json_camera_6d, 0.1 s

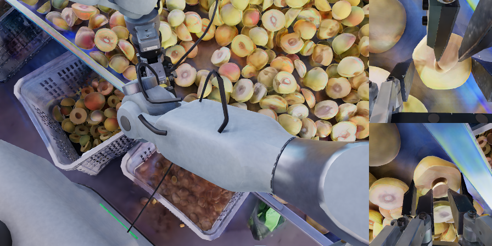R -68 -78 777, -3 -22 98, -96 28 3, 19. L -65 -78 810, 12 64 76, -96 26 -8, 60. Camera 1160, -1 -32 -95
{"right": {"position": [-0.068, -0.078, 0.777], "rotation": [0.284, 0.933, 0.219, -0.958, 0.285, 0.030], "gripper": 0.019}, "left": {"position": [-0.065, -0.078, 0.810], "rotation": [0.249, 0.723, -0.645, -0.962, 0.264, -0.076], "gripper": 0.060}}

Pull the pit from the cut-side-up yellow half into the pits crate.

{"right": {"position": [-0.063, -0.065, 0.749], "rotation": [0.287, 0.932, 0.220, -0.957, 0.288, 0.031], "gripper": 0.015}, "left": {"position": [-0.070, -0.083, 0.797], "rotation": [0.284, 0.712, -0.642, -0.950, 0.299, -0.089], "gripper": 0.057}}
